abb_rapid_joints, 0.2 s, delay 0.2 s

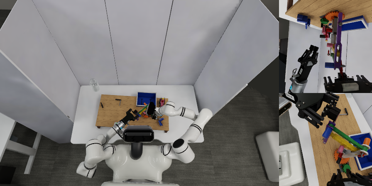R joints 50 70 -128 -111 -109 -73 177, 332 -123 252, 22 23 -95, 95 -27 16, 20. L joints 20 -115 119 100 58 32 110, 332 16 318, 69 -72 -3, 72 69 -11, 6. Camera -162 13 1510, 48 -2 -87, -1 -100 2
T_ROB_R: MoveAbsJ [50.4,70.0,-127.8,-111.5,-109.2,-73.2,176.6], vmax, fine, tool0;
T_ROB_R: g_MoveTo 20.1;
T_ROB_L: MoveAbsJ [19.9,-115.1,119.0,100.4,58.4,31.7,109.7], vmax, fine, tool0;
T_ROB_L: g_MoveTo 6.3;

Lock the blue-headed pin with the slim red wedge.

T_ROB_R: g_MoveTo 19.6;
T_ROB_L: MoveAbsJ [20.0,-115.8,118.7,98.9,57.9,32.7,111.0], vmax, fine, tool0;
T_ROB_L: g_MoveTo 0.0;
